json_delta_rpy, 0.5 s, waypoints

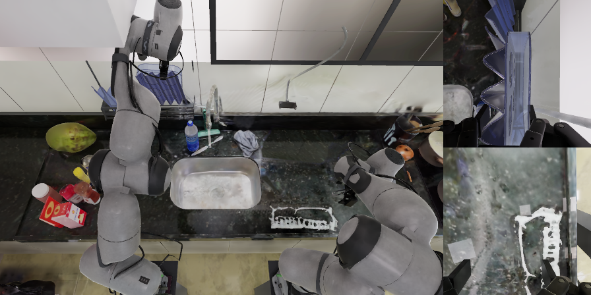R 328 -520 160, 2 12 -99, -99 14 0, 88. L 716 232 490, 20 24 -95, 98 1 21, 52. Camera -103 9 1257, 52 -1 -86, 0 -100 1

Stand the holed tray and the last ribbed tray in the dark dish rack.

{"right": {"position": {"x": -0.2, "y": -0.1, "z": 0.1}, "rotation": {"roll": 0.0, "pitch": 0.1, "yaw": 0.0}}, "left": {"position": {"x": 7.2, "y": -1.7, "z": -43.5}, "rotation": {"roll": -1.7, "pitch": 3.1, "yaw": -0.9}, "grip": 0.14}}
